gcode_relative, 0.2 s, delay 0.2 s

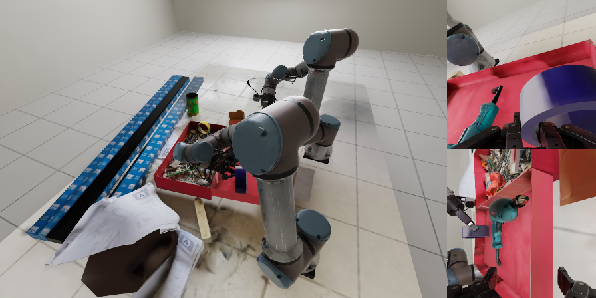R 341 -306 138, -14 83 -55, 2 -55 -84, 81. L 333 104 123, -68 -49 -54, -33 87 -38, 21. Camera 110 769 872, 31 -68 -66, -91 -42 0

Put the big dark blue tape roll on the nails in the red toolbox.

T1 G91 G1 X0.0 Y0.0 Z0.0 A0.0 B0.0 C0.0 S81.8
T2 G91 G1 X14.5 Y-27.7 Z31.9 A4.6 B-11.0 C-4.0 S0.0
